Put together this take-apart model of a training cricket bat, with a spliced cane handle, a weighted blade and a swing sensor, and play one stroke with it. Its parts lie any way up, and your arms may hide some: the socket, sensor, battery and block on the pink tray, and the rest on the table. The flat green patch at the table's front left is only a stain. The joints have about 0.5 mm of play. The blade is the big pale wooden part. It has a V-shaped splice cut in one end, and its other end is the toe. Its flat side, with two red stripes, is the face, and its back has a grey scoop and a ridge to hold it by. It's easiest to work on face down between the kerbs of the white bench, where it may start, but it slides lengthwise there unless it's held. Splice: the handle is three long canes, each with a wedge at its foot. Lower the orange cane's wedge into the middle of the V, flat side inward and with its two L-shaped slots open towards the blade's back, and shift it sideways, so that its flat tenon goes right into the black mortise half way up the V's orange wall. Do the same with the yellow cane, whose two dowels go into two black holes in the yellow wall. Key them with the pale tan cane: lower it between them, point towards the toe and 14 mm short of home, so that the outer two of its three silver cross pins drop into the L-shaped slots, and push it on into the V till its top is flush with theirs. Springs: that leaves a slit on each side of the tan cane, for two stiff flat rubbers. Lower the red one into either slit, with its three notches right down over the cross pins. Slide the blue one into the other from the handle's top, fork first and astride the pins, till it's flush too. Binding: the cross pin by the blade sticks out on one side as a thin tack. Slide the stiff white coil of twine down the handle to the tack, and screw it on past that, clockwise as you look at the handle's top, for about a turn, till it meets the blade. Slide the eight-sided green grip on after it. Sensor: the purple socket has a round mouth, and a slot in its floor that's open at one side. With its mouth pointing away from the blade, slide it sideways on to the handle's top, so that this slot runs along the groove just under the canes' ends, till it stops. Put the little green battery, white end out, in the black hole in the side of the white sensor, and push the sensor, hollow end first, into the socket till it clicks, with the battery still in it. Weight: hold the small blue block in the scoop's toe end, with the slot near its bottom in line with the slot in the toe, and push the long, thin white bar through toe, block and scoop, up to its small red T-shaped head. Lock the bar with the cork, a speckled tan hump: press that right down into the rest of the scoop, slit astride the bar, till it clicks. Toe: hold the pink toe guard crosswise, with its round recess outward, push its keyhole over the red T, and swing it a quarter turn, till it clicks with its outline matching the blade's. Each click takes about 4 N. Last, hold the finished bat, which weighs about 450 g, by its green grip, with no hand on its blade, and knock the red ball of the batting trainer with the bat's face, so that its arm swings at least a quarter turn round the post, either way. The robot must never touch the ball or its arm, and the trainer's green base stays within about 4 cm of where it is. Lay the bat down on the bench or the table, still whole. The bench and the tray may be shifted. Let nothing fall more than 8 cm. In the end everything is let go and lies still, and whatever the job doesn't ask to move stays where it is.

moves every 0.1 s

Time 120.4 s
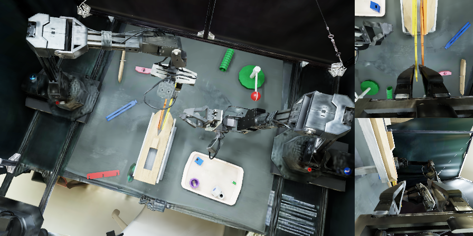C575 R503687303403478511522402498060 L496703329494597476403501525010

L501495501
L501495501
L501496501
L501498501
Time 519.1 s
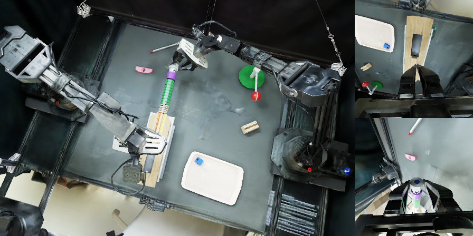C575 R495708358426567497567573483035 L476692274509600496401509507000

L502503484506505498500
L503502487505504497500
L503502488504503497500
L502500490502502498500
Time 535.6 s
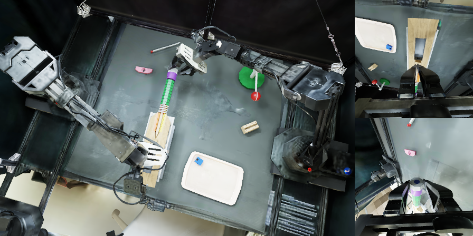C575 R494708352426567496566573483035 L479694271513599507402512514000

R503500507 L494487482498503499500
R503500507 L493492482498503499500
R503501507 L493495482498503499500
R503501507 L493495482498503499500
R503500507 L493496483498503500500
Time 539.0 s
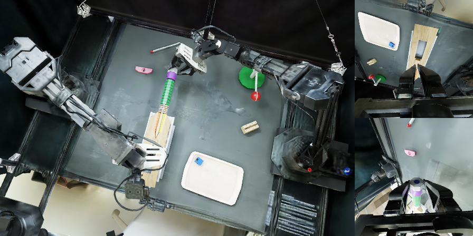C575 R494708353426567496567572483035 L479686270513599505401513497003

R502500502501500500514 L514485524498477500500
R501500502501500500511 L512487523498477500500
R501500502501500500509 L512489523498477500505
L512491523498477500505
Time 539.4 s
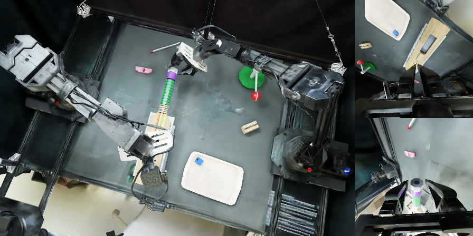C575 R495708354426567497567572482047 L483681276512599506406513469004

R508493499 L511492523498477500505
R515486499 L511492523498477500500
R523478499 L510493523498477500500
R527473499503500500500 L510493524498477500500
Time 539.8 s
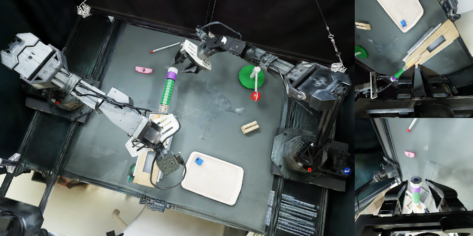C575 R499704355426567498567572482047 L486679282511599506419512443006

R531472496509502499500 L509494523498477500500
R533471494515503497500 L509494523498478500500
R523479494513502498500 L506497517499485500500
R520485492514501497500 L507496518499485500500
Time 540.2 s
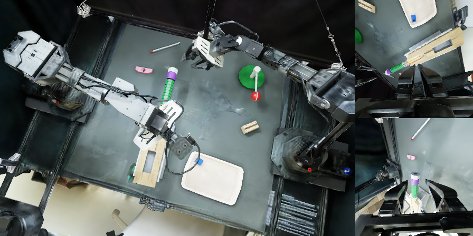C575 R509696355428568510568573489047 L489677288509599506434511425006

R521490490517501495500 L507496520499481500500
R521490487521500495500 L508496523498478500505
R517491483523499495500 L508496525498477500505
R514492480523497495500 L508497525499477500500
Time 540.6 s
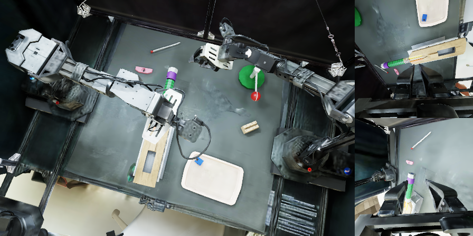C575 R516692353432567529571570505047 L491676294508599506456509411010

R513493480523496495500 L507497525499477500500
R511494479522495495500 L506498525499477500500
R509496477522495496500 L506498525498477499500
R505497475522493496496 L506498525498477499505
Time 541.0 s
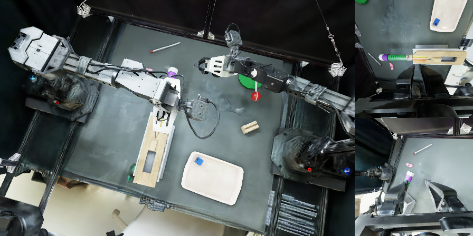C575 R520688348433560544574562526047 L494675301507600506483507402011

R502499473522492496500 L506498525499477500505
R499501470521491497500 L505498525499477500500
R497503468520490496500 L504499525499477500500
R495505465520488496500 L504500525499477499500
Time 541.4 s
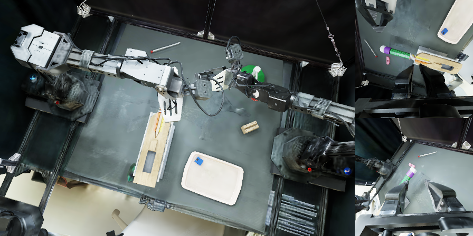C575 R520687339430549551571550549044 L495675308505600506512505401014

R493508463518489497500 L504500525499477499500
R491512461517487497500 L503501525499477500500
R489515458518485497500 L502501526499477500500
R488519458517484497500 L502502525499478500505
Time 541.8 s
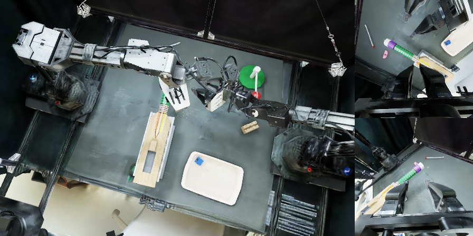C575 R516688327423539551563536569044 L497675314505600506540504408015

R487524457515484496500 L502503524499479500505
R491522467510488496500 L500503518500485500500
R491525467509488496500 L500504518500486500500
R491530466509487495500 L499504519500485501500
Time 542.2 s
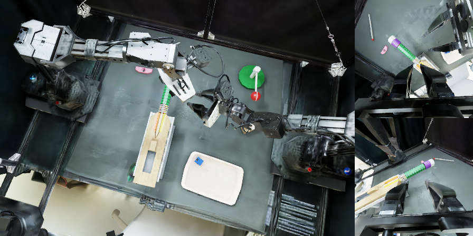C575 R511693316416533544552523582044 L498675320504600505559502419019

R491529466509487495500 L499503519500485501500
R490530465508487495500 L498504520500485501500
R490533465508487495500 L498505519500485501500
R491536463508486495500 L498506519499484501500
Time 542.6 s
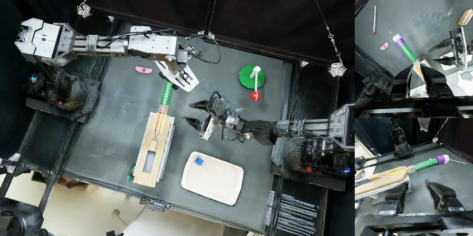C575 R506700307412532536542514590044 L499676324503600505571501430019

R491536466507487496500 L498506522499482500505
R492536470506488496500 L498507524499479500505
R494532476505491496500 L497507526500477500500
R495527481504493496500 L496506526500477501500
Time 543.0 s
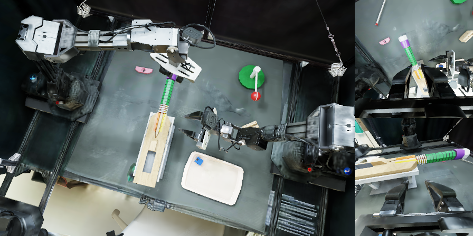C575 R503711299410532528532505595044 L499678332502600504589500454023

R494522484503494497500 L496506526500477500500
R493521485502494498500 L495506527499477500500
R493520485502494498500 L495507527499477500500
R493520485502494498500 L494507527499477500500
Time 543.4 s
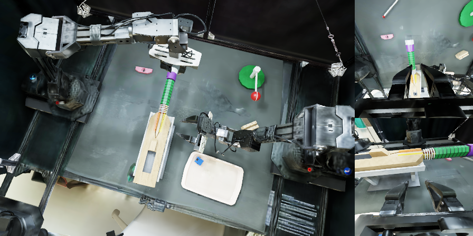C575 R500716297409533525528503596044 L499681338501600504597499478023

R493518487502495498500 L494507526500477500505
R492515490501496498500 L493507525500478500505
R492512492501497498500 L493507525500478500500
R492510494 L492507526500477500500
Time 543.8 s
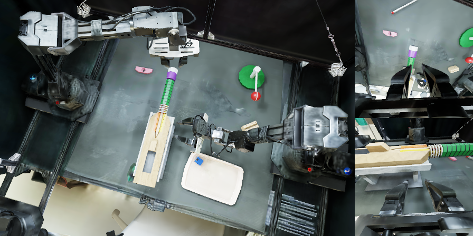C575 R497719296409533524525501597044 L498684346501600503600499506027

R492510494 L491508526500477500500
R492509495 L491508526499477500500
R495508494 L491508526499477500500
R499507494 L490508526500477500500
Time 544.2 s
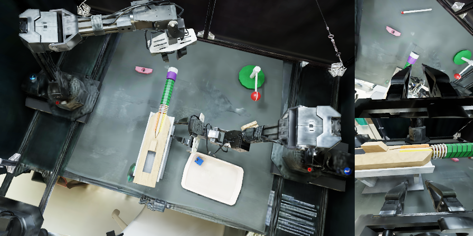C575 R494720296409533524525501597044 L497688353500600502594499534027

R502506493 L489510525500477500500
R503506493 L489510524500477500500
R503506493 L489510525500477500500
R503506493 L488510525500477500500
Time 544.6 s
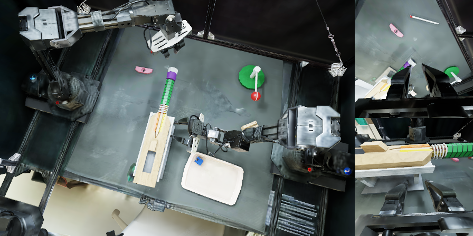C575 R494720296409533524525501597044 L495692361500600502580499559027

R503506493 L487511525500477500500
R503506493 L487512524499478500500
R502504494 L487512523499478500500
R502503497 L486513523500477501500
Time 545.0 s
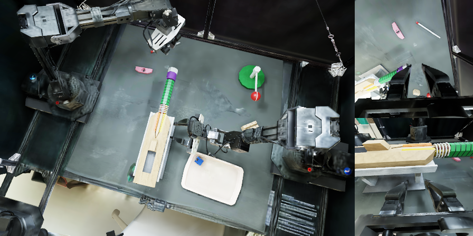C575 R493721295409534523524501597044 L493696368500600501561499580027

R503503498 L485514523500477501500
R503503499 L485516523500477501500
R503503499 L484517524499477501500
R503503499 L484518523499477501500
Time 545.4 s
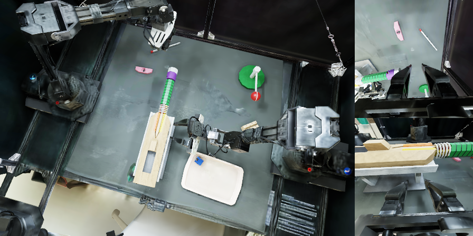C575 R493721295409534522524501597044 L490701376501600501535499594027

R503503499 L483520522499477502500
R503503499 L482522521499477502500
R503503499 L482523520499478502500
R502503499 L482524521498478502500
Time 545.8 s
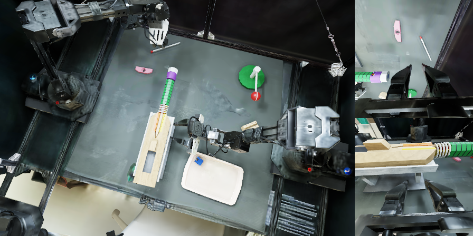C575 R494721295409534522524501597044 L486707382501600501507499600027

R502502499 L481526520498477502500
L481527520498477502500
L482525516499481502500
L484523513499485502500
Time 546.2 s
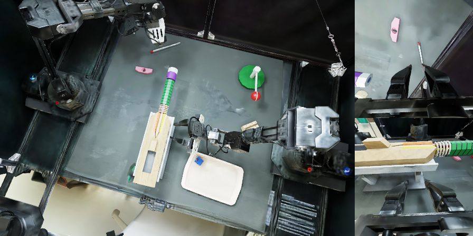C575 R494721295409534522524500597044 L482714389501600500482500598027

L485522511499487502500
L485522509498488502500
L487516506498492502500
L489514504499495502500
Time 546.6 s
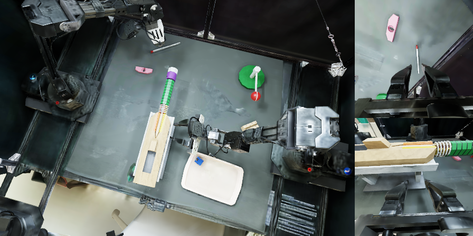C575 R494721295409534522524500597044 L480719391501600500470501595027

L490515503499496502500
L490513502499497502500
L491512502499498502500
L491512501499499503500
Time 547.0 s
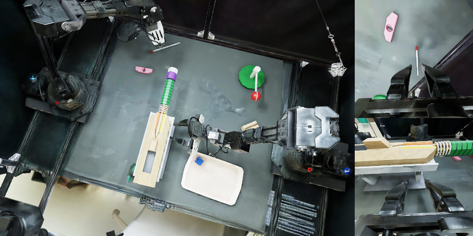C575 R494721295409534522524500597044 L480722392501600500468501595027

L491512501499499503500
L491513500
L491513500
L491512500
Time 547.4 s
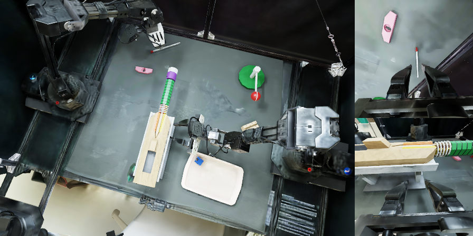C575 R494721295409534522524500597044 L480725392501600500468501595027

L492509500
L491507500
L491505500
L491504500
L491504500
L491504500
L491504500
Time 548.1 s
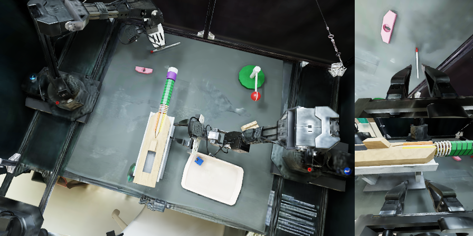C575 R494721295409534522524500597044 L480726392501600500468501595027

L491504500
L494503501
L496502501
L498501500
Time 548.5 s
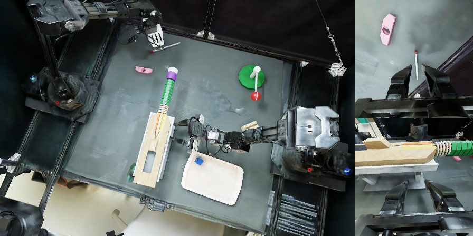C575 R494721295409534522524500597044 L478727392500600499467501594027

L498501499
L498501499
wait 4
R494503504500499500500 L498502499501500497500
R488506507 L497504499502499493500
R484507510 L498503500503499490500
R484506513499500501500 L499500501504499490500
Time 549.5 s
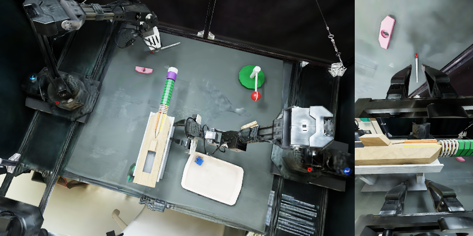C575 R491723295408535520521500598044 L476729391505600500466501594027

R487504511 L500498501503500492500
R489503510 L500498500503500493500
R489502508 L500498500503499493500
R490502508 L500498501503500492500
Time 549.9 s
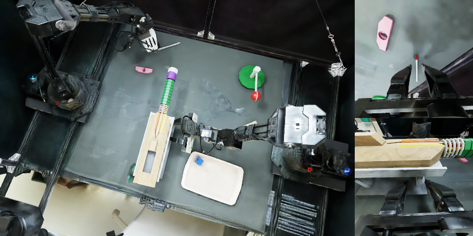C575 R488725296408534519520500598044 L475730391513599503465501594027

R490502507 L500498501503500492500
R490503508 L500499501503499493500
R489502508 L500499501503499493500
R492502508 L501498500503500494500
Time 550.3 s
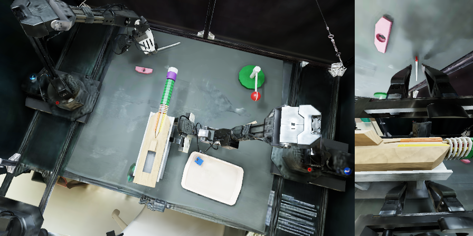C575 R485726297408534519520500598044 L475731391520598506465501593027

R495501507 L501497501502500496500
R497499507 L502497501
R497499507 L502496502
R497499507 L502496501
R497499507 L502496501
R497499507 L502496501
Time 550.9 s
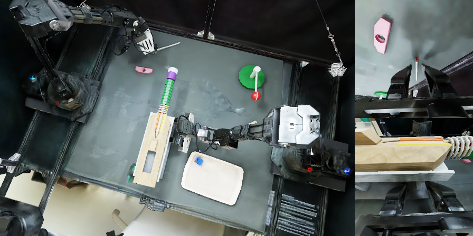C575 R485726297408534519520500598044 L475732391521597507464501593027

R497499507 L502496501
R498500505 L502496501
R499499503 L501497501
L501498501
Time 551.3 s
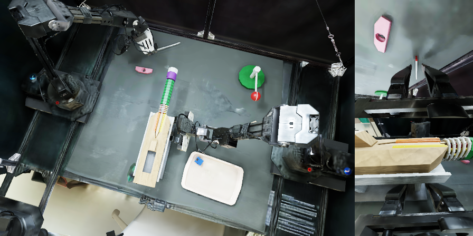C575 R484726298408534520521501598044 L475731391522597507465501594027

hold
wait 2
R499499501500500500492 L501502501
R500500502500500500492 L501505501
R501500502500500500489 L501507500
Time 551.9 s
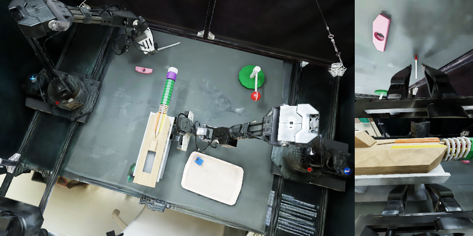C575 R484726299408534520521501598036 L476730392523597508465501594027

R501500503500500500492 L500510499500501501500
L499511498
L499510498
L499509498
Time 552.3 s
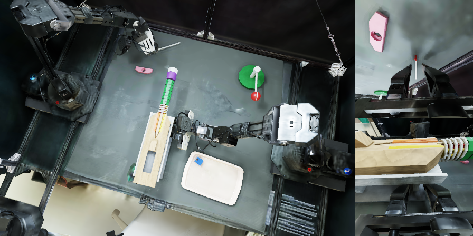C575 R484726299408534520521501598030 L476732392524597509465500594027

L498510497
L498508497
L499507498
L499506498
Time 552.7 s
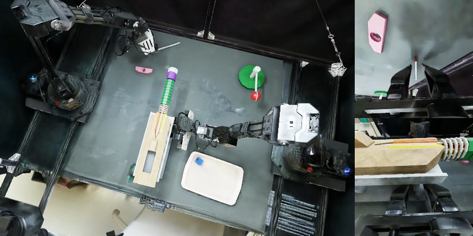C575 R484726299408534520521500598030 L476733392524597509465500594027

L499506498
L499506498
L499506498
L500504498
L500503498
L500503498
L499503499
L499503499
L499503499
L500503498
L500503498
L499503499
L499503499
L500503499
L499503499
L500502499
L500502499
L500502498
L500502499
L500502499
L500502499
L500502499
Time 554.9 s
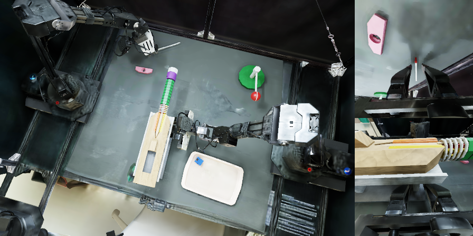C575 R484726299408534520521500598030 L476734392523597508465500594027

R500499500500500500479 L500502499500500501472
R500500500500500500479 L500501499500500501472
R500499500500500500488 L500501499500499500486
R500500501500501500494
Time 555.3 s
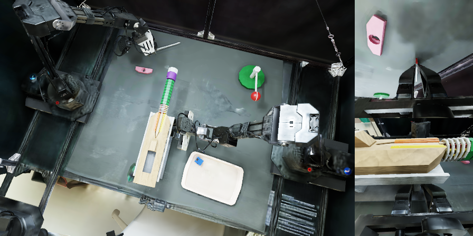C575 R484726299408534519521500598016 L475734392522597508465500594004

R500499501500501500494
R500500501500501500493
hold
hold
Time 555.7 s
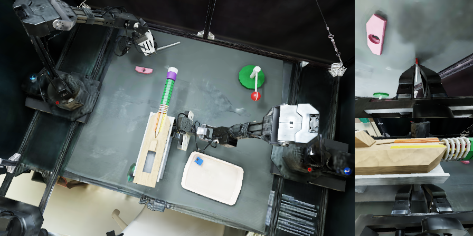C575 R484726299408534520521500598016 L475734392523597508465500594004

hold
hold
hold
R503500504 L501494499
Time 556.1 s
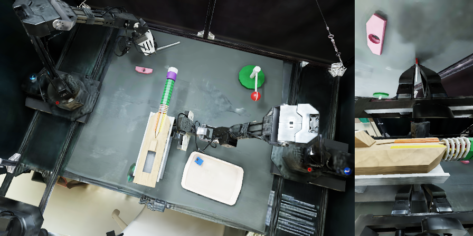C575 R484726299408534520521500598016 L475734392523597508464500593004

R505500507500501500490 L501488499
R506500510500502500490 L500475499
R509500512500503500490 L502461501
R512499518500505500490 L504453503
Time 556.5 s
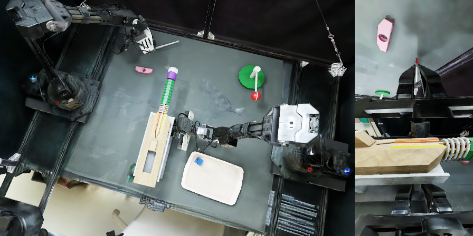C575 R485726299408534520521500598016 L474727391521598507465501594004

R516499523500506500490 L504451503
R519499529500507500490 L504465504
R521499533500508500490 L504479504
R522499537499510500490 L504489503
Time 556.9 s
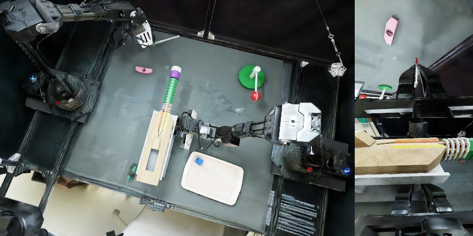C575 R488726301408534522523500597016 L474719391521598507465501594004

R523499540499511500490 L504491503
R524499542499511500490 L504491504
R525499544499512500504 L504491504
R525498547499512500500 L504491504
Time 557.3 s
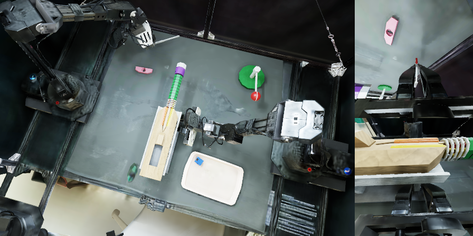C575 R492726306409534525527500596016 L474719391521598507465501594004

R525499547500513500490 L504491504
R525499547500513500490 L504491504
R524499545499513500504 L504491504
R523499543499512500500 L504491504
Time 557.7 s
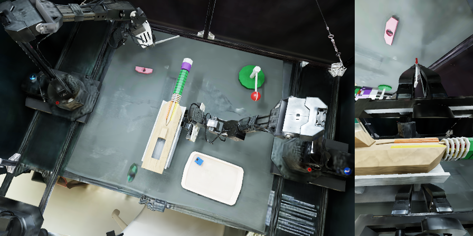C575 R495726310411534529531500595016 L474719391521598507465501594004

R522499540499511500490 L504491504
R520499538500511500490 L504491504
R520499537500510500504 L504491504
R519499536499510500500 L504491504
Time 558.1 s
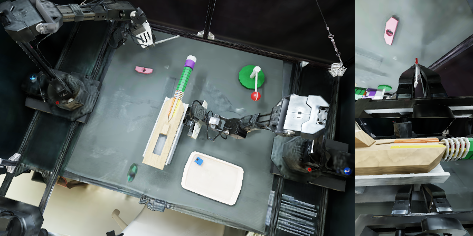C575 R497726313412534532534500594016 L474719391521598507465501594004

R520499537499511501490 L504491504
R519499535499510500490 L504491504
R517499533500510500504 L504491504
R516499530500509500500 L504491504
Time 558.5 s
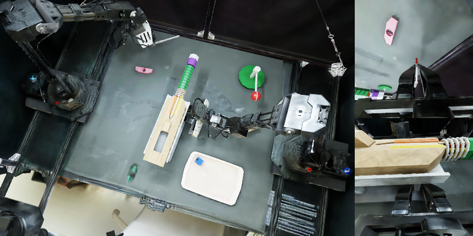C575 R499726315412534533535500594016 L474719391521598507465501594004

R515499529499509500490 L504491504
R515499529499508501490 L504491504
R515499529500508501504 L504491504
R515499529500508500500 L504491504
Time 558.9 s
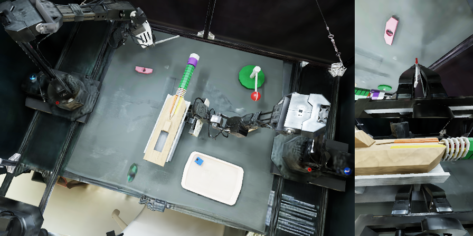C575 R499726316412534533536500593016 L474719391521598507465501594004

R514500527499508500490 L504491504
R513499527499508500490 L504491504
R513499527500508500504 L504491504
R514500526499508500500 L504491504
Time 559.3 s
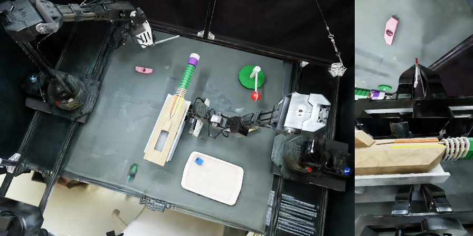C575 R499726316412534534536500593016 L474719391521598507465501594004

R513500526499508500490 L504491504
R513499527500508500490 L504491504
R514500526499508500504 L504491504
R513500526499508500500 L504491504
